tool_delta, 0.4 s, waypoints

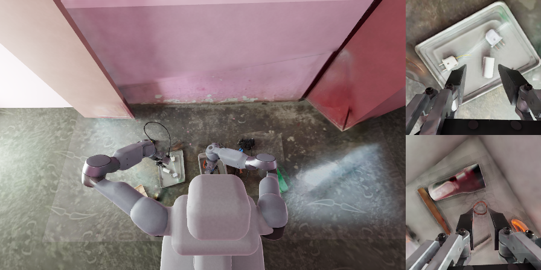R 29 1505 387, -5 98 -17, -95 0 32, 18. L -280 1391 416, 24 97 -4, -32 4 -95, 42. Camera 1550, -2 91 42, 100 2 0

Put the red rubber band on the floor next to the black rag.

R492493459499500500482 L500500500500500500501
